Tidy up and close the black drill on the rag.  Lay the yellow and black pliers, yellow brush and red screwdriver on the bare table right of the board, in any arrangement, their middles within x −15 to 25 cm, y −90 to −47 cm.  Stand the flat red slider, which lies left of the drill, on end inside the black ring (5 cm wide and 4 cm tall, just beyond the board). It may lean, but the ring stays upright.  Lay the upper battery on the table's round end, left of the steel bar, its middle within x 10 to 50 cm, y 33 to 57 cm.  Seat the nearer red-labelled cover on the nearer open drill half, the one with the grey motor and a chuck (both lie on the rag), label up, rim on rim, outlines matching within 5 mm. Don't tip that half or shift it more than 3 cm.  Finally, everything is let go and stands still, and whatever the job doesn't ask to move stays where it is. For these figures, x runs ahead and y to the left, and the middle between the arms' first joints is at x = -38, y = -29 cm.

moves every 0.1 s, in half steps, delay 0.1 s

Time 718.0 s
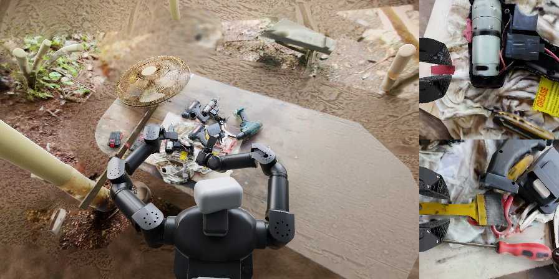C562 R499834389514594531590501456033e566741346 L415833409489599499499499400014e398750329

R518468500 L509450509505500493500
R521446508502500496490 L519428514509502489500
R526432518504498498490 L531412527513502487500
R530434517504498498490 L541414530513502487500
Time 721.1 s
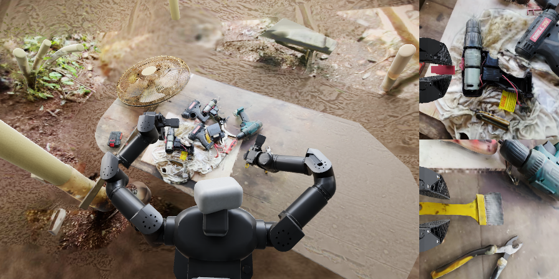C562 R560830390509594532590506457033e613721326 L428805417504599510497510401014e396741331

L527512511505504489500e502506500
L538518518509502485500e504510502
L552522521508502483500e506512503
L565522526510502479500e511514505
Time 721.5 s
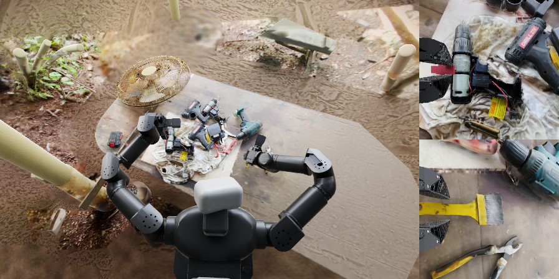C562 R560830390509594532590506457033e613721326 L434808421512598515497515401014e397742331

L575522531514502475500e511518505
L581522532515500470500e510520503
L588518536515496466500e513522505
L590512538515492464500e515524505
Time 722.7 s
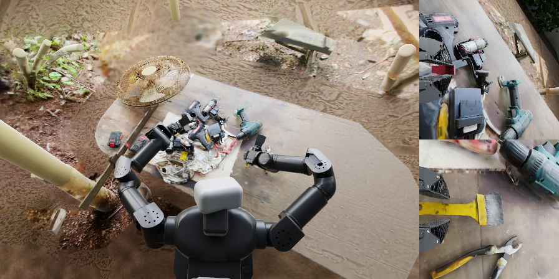C562 R560830390509594532590506457033e613721326 L479808448559556558548533419014e405755333

L496502541501460470500e516528496
L485510536499460472500e516526496
L475518529498460474500e514524495
L470524521494462478500e512522495
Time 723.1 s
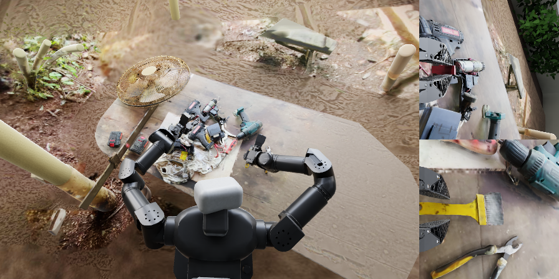C562 R560830390509594532590506457033e613721326 L477808458547542578579518442014e409761333

L465528515492464483500e512520495
L467526511492468485500e512518495
L470528505493472487500e510516495
L474524502495478488500e508514495
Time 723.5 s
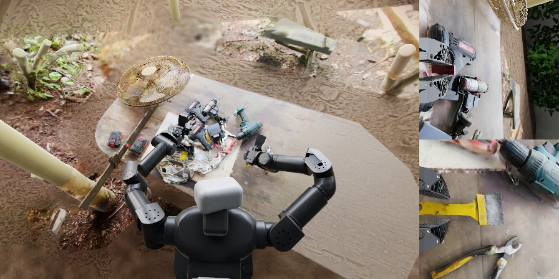C562 R560830390509594532590506457033e613721326 L470814461531541586593505464014e411764332

L482520500495486492500e506510497
L488512499498490496500e504506498
L496504500e502502500
hold
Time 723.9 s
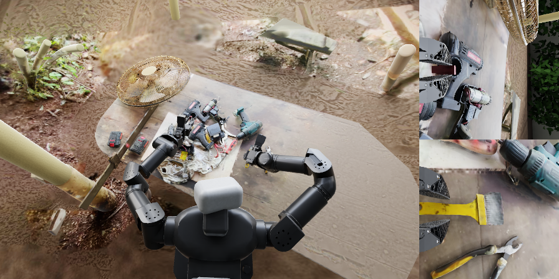C562 R560830390509594532590506457033e613721326 L466817461524542587597500474014e412766332

hold
hold
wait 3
L503500512
R502502500 L506502524
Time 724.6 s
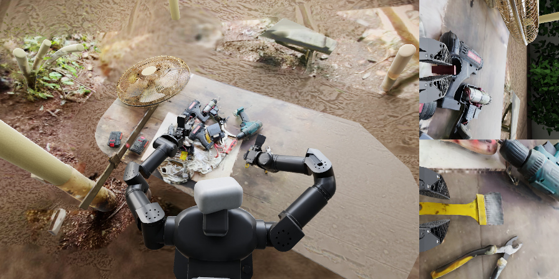C562 R560830390509594532590506457033e613721326 L466817461524542587597500474014e412766332

R502504500 L509500529
R500506500 L507500529
R500504498 L504498518
R500504498 L504500518
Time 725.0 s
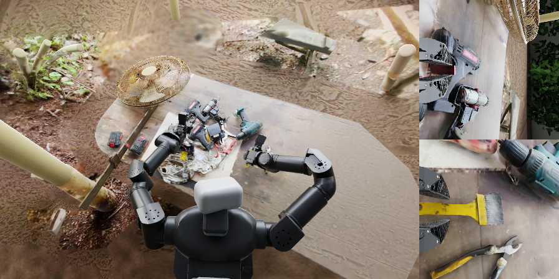C562 R560830390509594532590506457033e613721326 L468818467524542587597500474014e418766335

R500506500 L506502524
R500506498 L509502527
R500506498 L507500527
R500508500 L505502528
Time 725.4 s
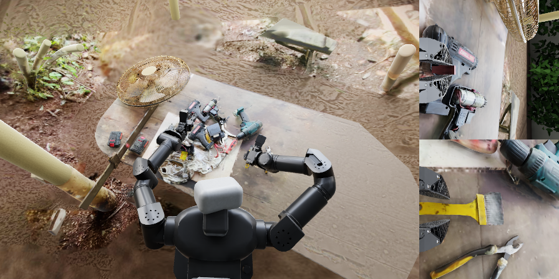C562 R561830390509594532590506457033e613722326 L469818471524542587597499474014e424765338

R500510500 L505504528
R500508498 L506504524
R500516498 L503514514
R498524498 L500524504
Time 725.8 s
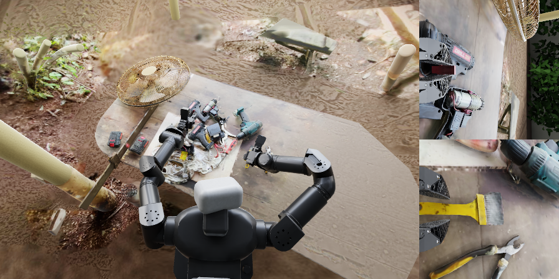C562 R561832390509594532590506457033e613722326 L470819476524542587597499474014e431763341

R500520498 L498522498
R500516498 L498524498
R500516500 L500524500
R500516498 L500522498
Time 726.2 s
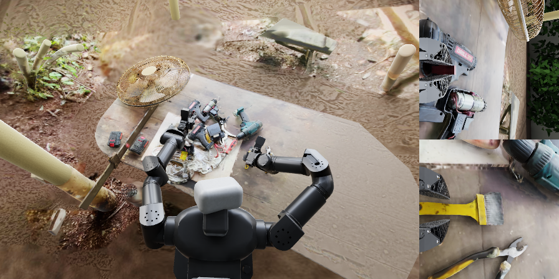C562 R560835390509594532590506457033e612724327 L470822477524542588597500474014e436764342

R500512500 L500516496
R500506500502502498517 L500510498498500500514
R500504500502502498517 L500506498498502500512
R497504494498498500514 L500502498500502500509
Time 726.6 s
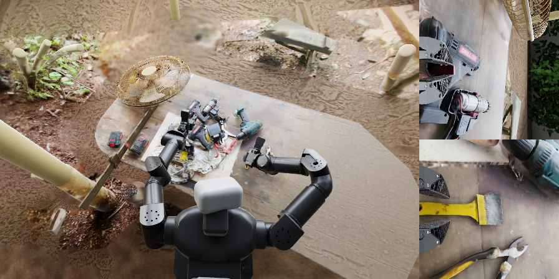C562 R561837391510594533590506456035e611725328 L470825477524542587597499474016e439764342

R500504496498498500506
hold
hold
hold
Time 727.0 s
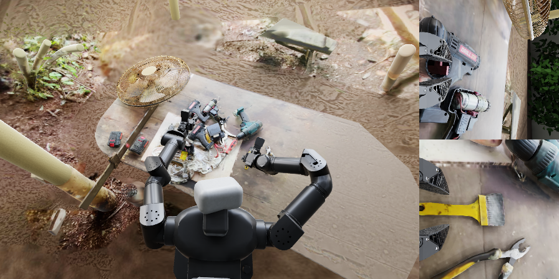C562 R560837390509594532590506457049e611725328 L470825477524542587596499473025e438764342

hold
R500478500 L500480500
R500456500 L500458500
R497444510504502500500 L503430488494508503540
R494444517506504499500 L506414477488514505540
R488442523504502498500 L505398465488518505534
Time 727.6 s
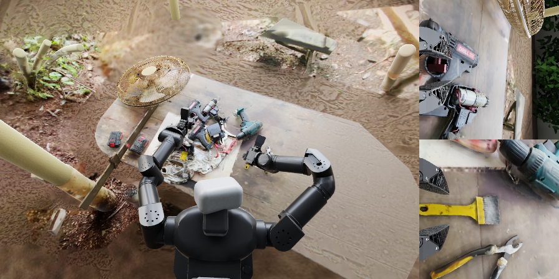C562 R560829390510594533590506456049e612721326 L471818474526547584595500470044e428761341

R485438532504502498500 L509400451488518503517
R488458523e498494500 L503438472496510502507
R495484509e504504498 L502472496
hold
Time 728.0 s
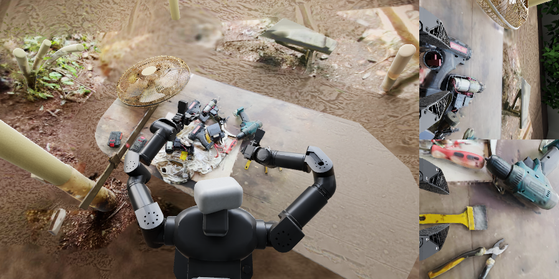C562 R558820395512593535589506455049e612718326 L472803467533552579592500461069e416753340

hold
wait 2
R492500517504502498500e489504511
R463500554510508497500e456512540
R420500588516512498500e416526568
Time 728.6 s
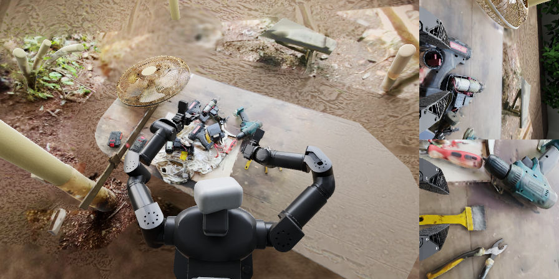C562 R557820398513592537588506453049e609720329 L472803467533552579592500461069e416754340

R384502592518514502500e393538575
R376506568515514507500e393542561
R407510535507508505500e425532537
R459506512e467516513
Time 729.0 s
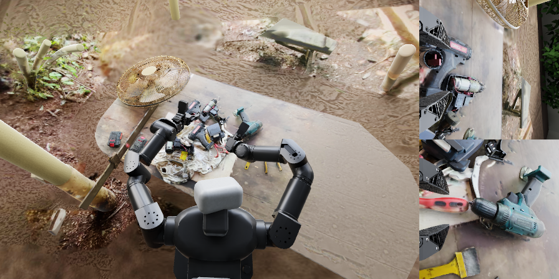C562 R538820413516588545583513446049e592725340 L472803467533552579592500461069e416754340

R494502503
hold
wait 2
L500512484494506503500e494498499
L502538442482518506500e473494489
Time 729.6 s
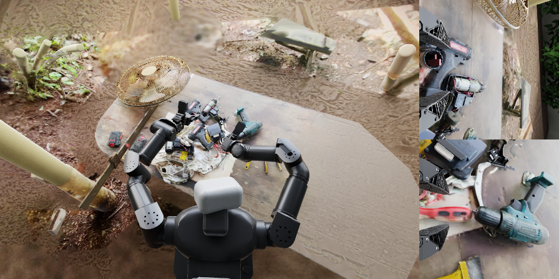C562 R533821415516588546583514445049e588727342 L472804466533553578592500460069e415753340

L496562392469530509500e452490479
L482572359461534512500e441488472
L475560362465528511500e445488471
L480538401477518508500e462490478
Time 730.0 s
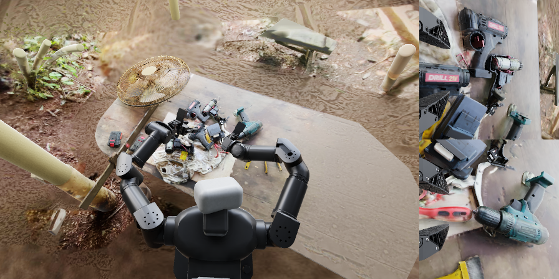C562 R533821415516588546583514445049e588727342 L470817443543572555582494443069e408752336

L492514459490508503500e485496489
L499500494
L502496502
L502496502
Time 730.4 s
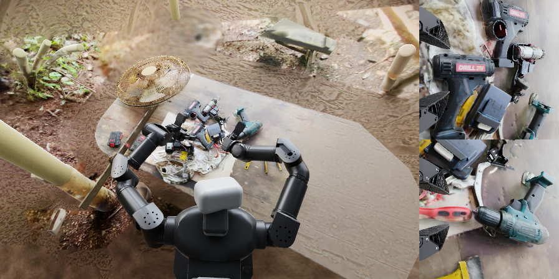C562 R533821415516588546583514445049e588728342 L468821434544577546579492439069e404751334

L502496502
L502496502
L502496502
L502496502
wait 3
R500512500 L500510502
R500524500 L500524502
R500532498 L500532500502500500500
R498532498 L500536498
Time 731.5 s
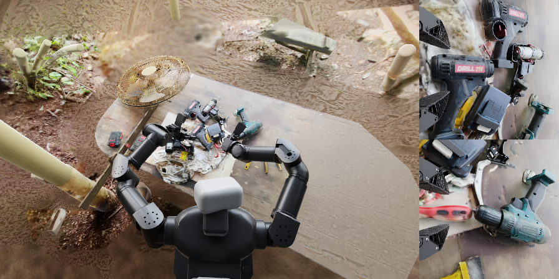C562 R534823415516588546582514445049e587729342 L468823434544576547579492439069e404752334

R498530498 L500534498
R498530498e496530500 L500534498
R498530498500502500500e496530500 L500534498
R498530496 L500530496
